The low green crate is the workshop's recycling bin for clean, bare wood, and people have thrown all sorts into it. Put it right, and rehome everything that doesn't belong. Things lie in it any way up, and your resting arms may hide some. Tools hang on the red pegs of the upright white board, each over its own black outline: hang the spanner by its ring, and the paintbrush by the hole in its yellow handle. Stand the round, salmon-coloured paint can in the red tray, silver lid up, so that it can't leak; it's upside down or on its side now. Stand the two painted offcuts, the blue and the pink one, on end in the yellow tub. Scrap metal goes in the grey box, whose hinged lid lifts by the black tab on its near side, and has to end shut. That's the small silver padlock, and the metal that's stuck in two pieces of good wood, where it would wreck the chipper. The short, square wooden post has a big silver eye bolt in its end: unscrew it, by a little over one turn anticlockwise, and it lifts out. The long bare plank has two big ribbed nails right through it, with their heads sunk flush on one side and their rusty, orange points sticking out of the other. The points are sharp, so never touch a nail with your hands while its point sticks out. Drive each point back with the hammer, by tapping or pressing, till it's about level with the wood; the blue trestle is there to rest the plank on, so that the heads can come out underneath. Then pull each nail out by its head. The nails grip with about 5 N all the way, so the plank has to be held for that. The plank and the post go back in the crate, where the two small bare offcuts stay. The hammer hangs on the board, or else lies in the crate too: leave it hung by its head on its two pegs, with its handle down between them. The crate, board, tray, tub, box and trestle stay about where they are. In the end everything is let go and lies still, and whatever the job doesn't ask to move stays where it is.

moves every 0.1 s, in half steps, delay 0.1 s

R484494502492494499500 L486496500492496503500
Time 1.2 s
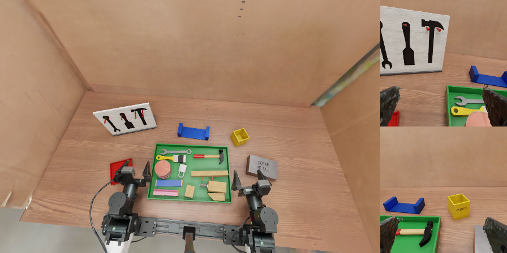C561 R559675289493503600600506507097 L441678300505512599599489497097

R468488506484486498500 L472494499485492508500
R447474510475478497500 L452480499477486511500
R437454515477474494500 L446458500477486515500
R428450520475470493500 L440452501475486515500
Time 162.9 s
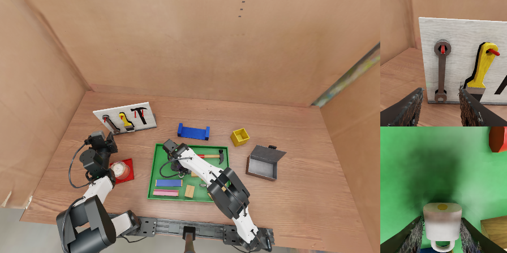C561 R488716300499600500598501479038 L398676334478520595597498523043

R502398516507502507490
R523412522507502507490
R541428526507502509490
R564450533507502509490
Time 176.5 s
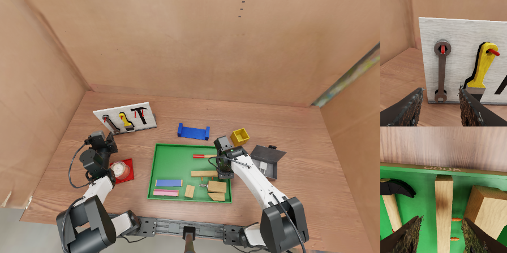C561 R537703296500600503504503400046 L398676334478520595597498523043

R500544500
R501548494
R501540494
R501534494
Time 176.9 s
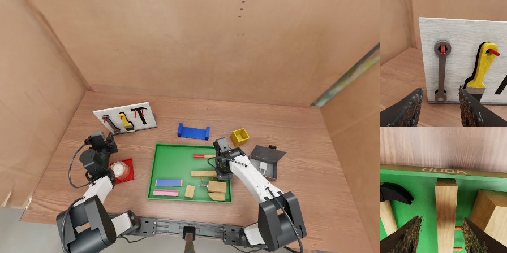C561 R537709296500600503503503400046 L398676334478520595597498523043

R500528496
R501526494
R502524496
R502520496
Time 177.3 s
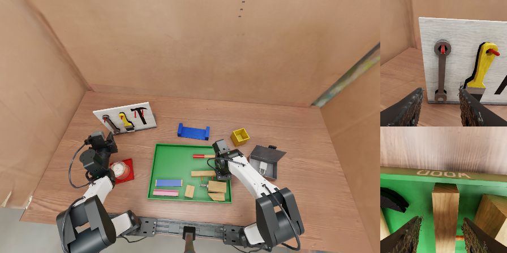C561 R537713296500600503503503400046 L398676334478520595597498523043

R503520494
R503520492
R503518492
R503514494
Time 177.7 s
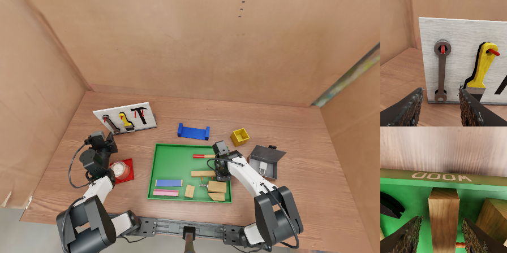C561 R537716296500600503503503400046 L398676334478520595597498523043

R502508496
R502506498
R502506498
R502506498
R502506498
R502506498
R502506496
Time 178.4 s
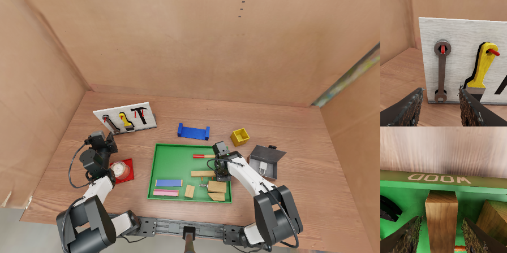C561 R537716295500600503503503400046 L398676334478520595597498523043

R502504498
hold
hold
hold
R500500500500500500460
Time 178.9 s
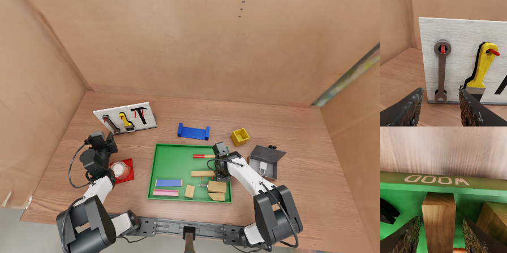C561 R537717295500600502503502400046 L398676334478520595597498523043

R500500500500500500460
R500500500500500500476
R500500500500500500475
R500500500500500500475
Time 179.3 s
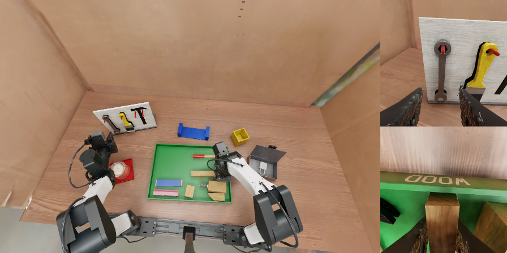C561 R537717295500600503503503400025 L398676334478520595597498523043

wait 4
R500472500
R500442500502502502490
R499412506504500502490
R492388523513498505490
R488386540521490506490
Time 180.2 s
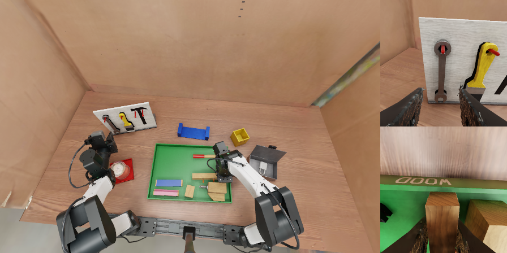C561 R538712292503600496503496400025 L398676334478520595597498523043

R487398546525482503490
R484428556526468501490
R479448565526456499490
R477456565526450497490
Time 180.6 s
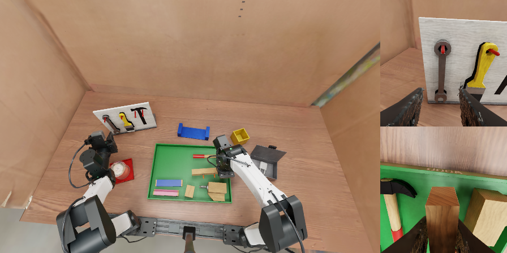C561 R537702297503600503511503401025 L398676334478520595597498523043

R477458569526446495490
R477464565521444492490
R477464563521442490490
R475462563521442488490
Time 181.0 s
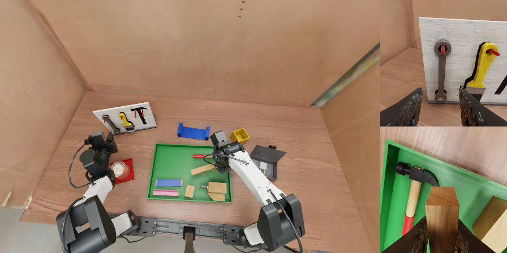C561 R535699305504599513535511407025 L398676334478520595597498523043

R477460563521442488490
R475460565521444486490
R475458563523444485490
R473458563522444483490
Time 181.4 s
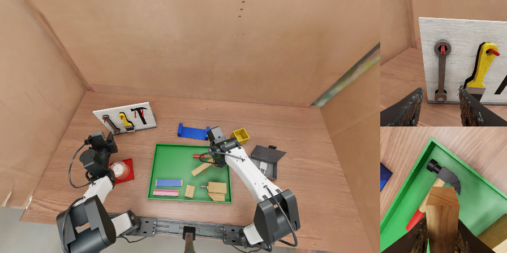C561 R532697312506597522559514421025 L398676334478520595597498523043

R475456561520444484490
R475456561520444482490
R473454561522444481490
R470454560522446479490
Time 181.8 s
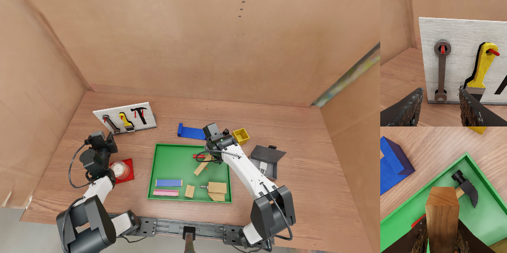C561 R529694320507595531579514440025 L398676334478520595597498523043

R470452560520446478490
R472454557520448478490
R474454555520452478490
R479456545518462482490
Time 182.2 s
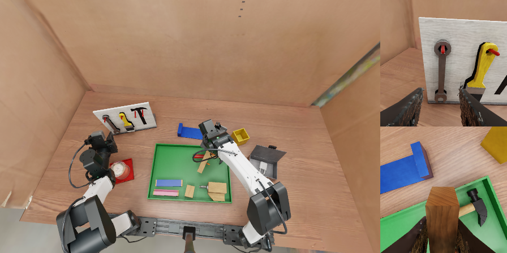C561 R525692327507592539592509462025 L398676334478520595597498523043

R478458539516466484490
R480460534515470486490
R480460534513472489490
R479462532513476491490
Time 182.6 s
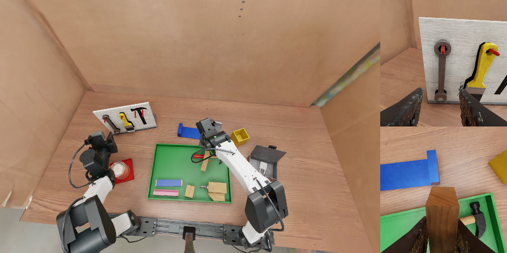C561 R523691330508590544597502478025 L398676334478520595597498523043

R481462530513478492490
R486468522509484495490
R492474515506490497490
R492474515506494499490
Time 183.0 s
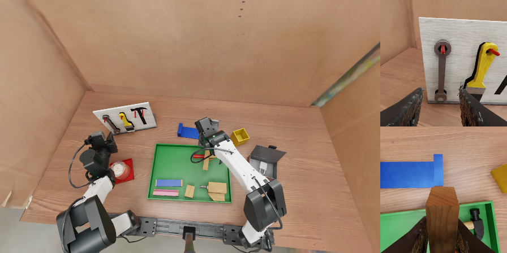C561 R522690332508589545599498486025 L398676334478520595597498523043

R492472515506496501490
R492470515508496501490
R492468515508496501490
R492468515508496501490
R492468515508498501490
R492468515508498501490
R492468515508498501490
R489470513508498503490
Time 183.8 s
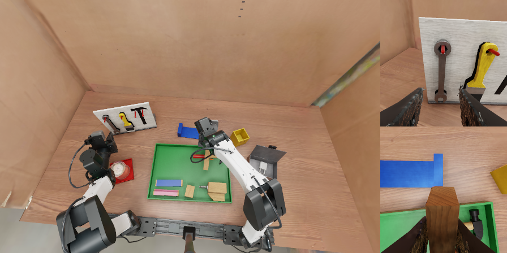C561 R522691332509589545599497487025 L398676334478520595597498523043

R489470513506496503490
R491474511506498501490
R493476509506498501490
R495480509
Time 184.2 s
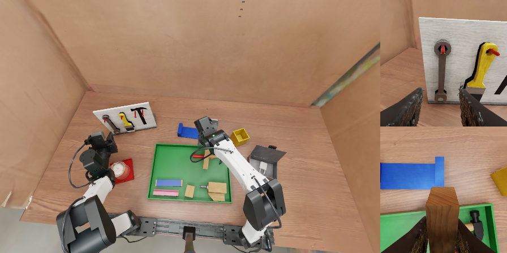C561 R522689333508588546599497487025 L398676334478520595597498523043

R495482507
R495480507
R495480507
R495480507
R495480507
R495480507
R495482507
R496488504
R500492502
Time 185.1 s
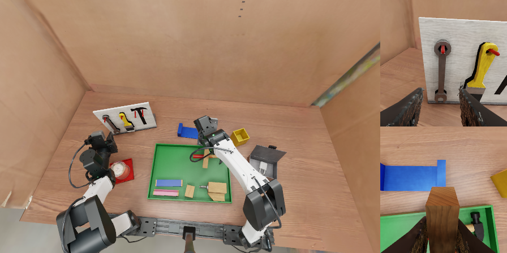C561 R521688334508588548599498488025 L398676334478520595597498523043

R500494500
R500494500
R500494500
R492484517507486491490
R484474534512472483490
R477470545515462476490
R475478545515458470490
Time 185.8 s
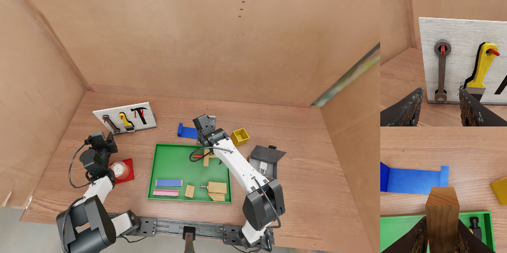C561 R519685336507585552600494495025 L398676334478520595597498523043

R476488541512458466490
R476490541512458464490
R474490541512458462490
R474488541514458462490
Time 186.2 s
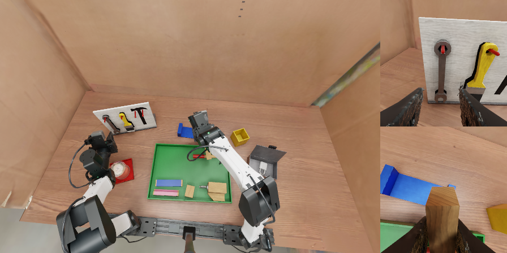C561 R515682343507580560597480515025 L398676334478520595597498523043

R474488541514460460490
R476492539511460458490
R476494539513462458490
R474496537513462458490
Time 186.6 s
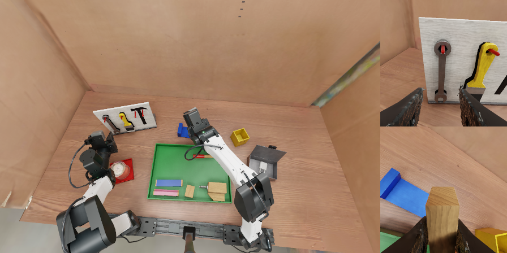C561 R510681349508574567586461532025 L398676334478520595597498523043

R474498535511464456490
R473498533511466455490
R474500535513466454490
R473502533513468452490
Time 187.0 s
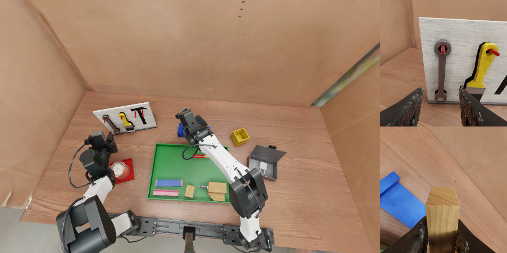C561 R505681354508567574570443544025 L398676334478520595597498523043

R473506531513468450490
R473510529513470450490
R475512527510472449490
R477516525510472449490
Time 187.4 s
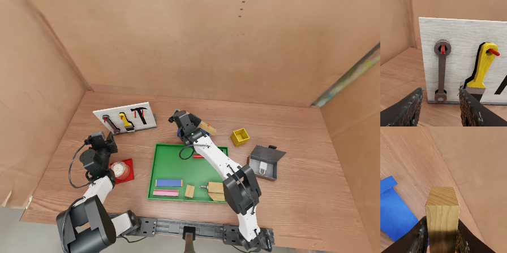C561 R500682359509559580548427549025 L398676334478520595597498523043

R478522523510474447490
R480530516508476447490
R485540510503480451490
R492546505500486460490
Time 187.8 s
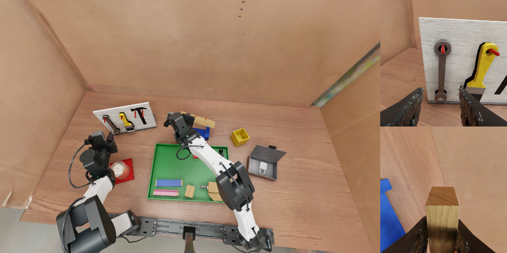C561 R495684363510551585523415548025 L398676334478520595597498523043

R498544504501490470490
R504534502500494480490
R508536495496496484490
R507542493495498489490
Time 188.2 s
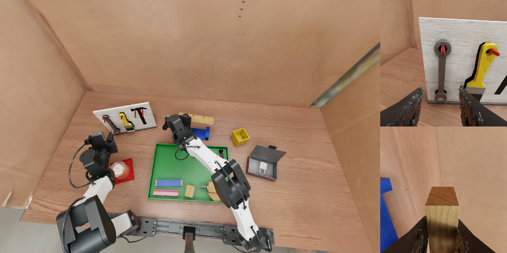C561 R493687365511548587509412547025 L398676334478520595597498523043

R507546493495498491490
R507550491493500491490
R505546491493500493490
R503536494495500494490
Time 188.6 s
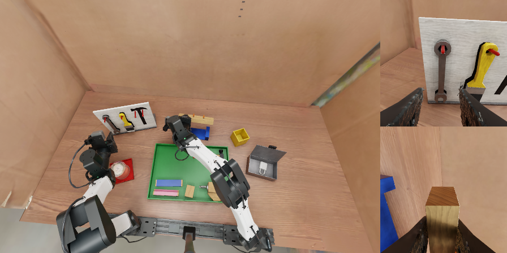C561 R493689365511548587507412548025 L398676334478520595597498523043

R504526496
R504524496
R504524496
R504524496
R504522496
R506522497
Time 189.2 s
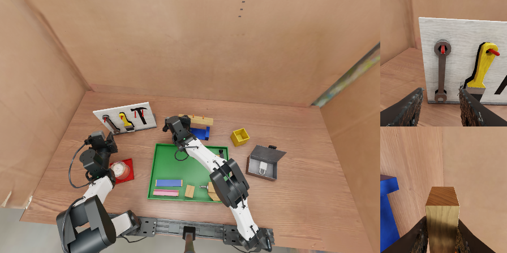C561 R493690364511549587506413548025 L398676334478520595597498523043

R506520497
R506518497
R506516497
R506516497
R506516497
R506514497
R506514497
R504514498
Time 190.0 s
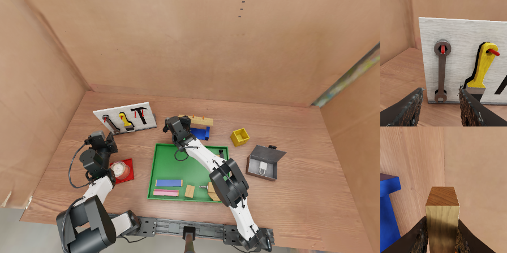C561 R493691364512549586505413549025 L398676334478520595597498523043

R504512498
R504510498
R504510498
R504508498
R504508498
R504508498
R504508498
R504508498
R504508498
R504508498
R502506500
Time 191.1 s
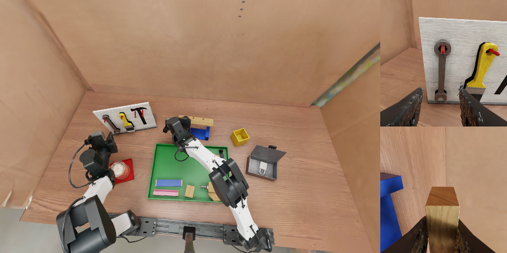C561 R493692364512549586505413549025 L398676334478520595597498523043

hold
hold
R502512502502500502490
R502520504504500504490
R506534499
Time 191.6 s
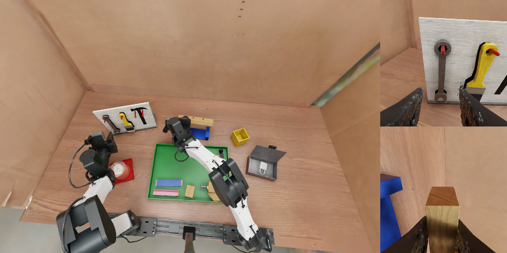C561 R493692364511548587506412547025 L398676334478520595597498523043

R508546499
R508550499498502496490
R506546501
R508532499
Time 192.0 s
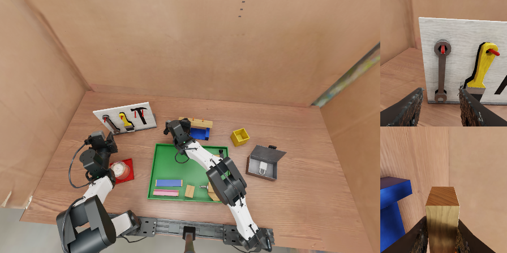C561 R493698365511547587506412547025 L398676334478520595597498523043

R506526499
R506522501
R506522501
R506522499
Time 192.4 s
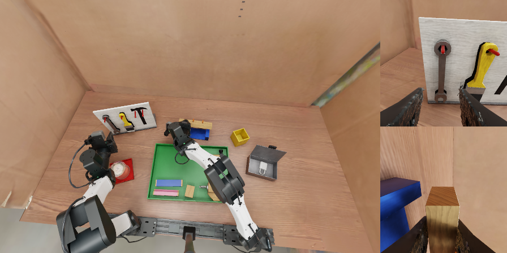C561 R493702365512547588506412546025 L398676334478520595597498523043

R508524497
R508520499
R508520497
R506514499
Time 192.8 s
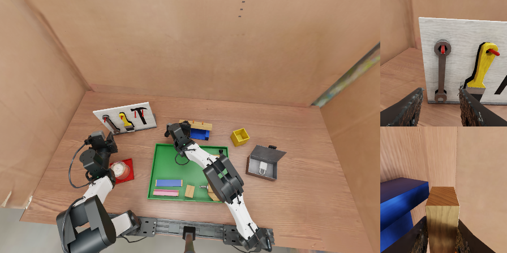C561 R493705364512547587506412547025 L398676334478520595597498523043

R504508500
R502504502
R502502502
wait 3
R502500502498502498528
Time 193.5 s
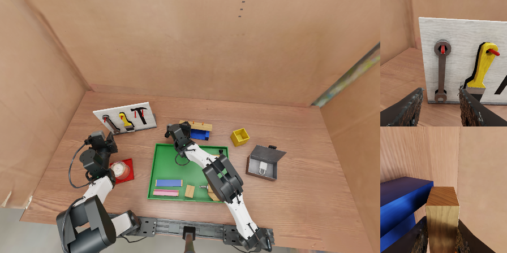C561 R493706364512547587506412547025 L398676334478520595597498523043

R502500502498502500528
R500498502500500500522
R496494504
R496494504
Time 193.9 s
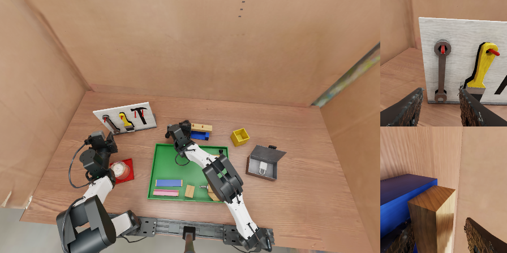C561 R494707364513548587504412548052 L398676334478520595597498523043

R496494504
R496488482 L522508518492506501500
R498482460 L544516535484512502500
R500478444500502504500 L564516547481520506500
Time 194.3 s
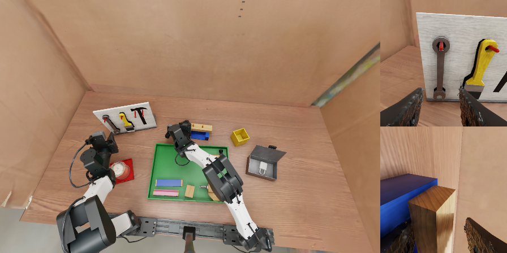C561 R494708363514548586503413548052 L401678335480524595598497521043

R497458440503502508500 L566510551481522510500
R496450450503502512500 L555510542483518510500
R520444460502502516500 L559510538483518512500
R544440465498504518500 L564512535481520514500
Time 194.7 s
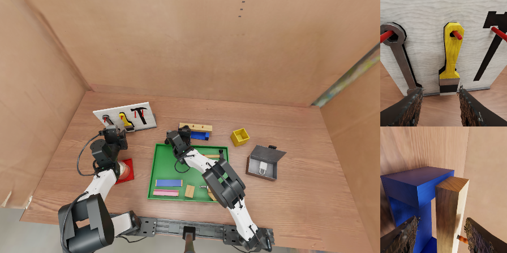C561 R494708354515549586502413550052 L413682341492536593600499508043

R551440472498504518500 L562512533483520514500
R556436476496504523500 L560508530485520514500
R570440478494506523500 L561510525483520514500
R572442476495506525500 L565508525483522514500
